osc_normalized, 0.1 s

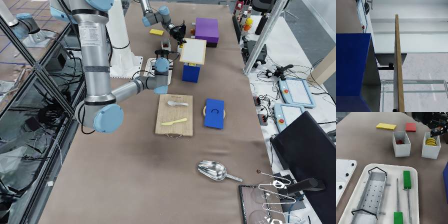R 323 -197 176, -7 70 -71, 100 9 -1, 45. L 472 75 206, 55 -84 0, 0 0 100, 6. Camera 419 -1121 994, -3 57 -82, 100 7 1

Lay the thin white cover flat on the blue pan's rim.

[0.000, 0.000, 0.000, 0.000, 0.000, 0.000, -0.02, 0.000, -0.001, -0.020, 0.000, 0.000, 0.000, 1.00]
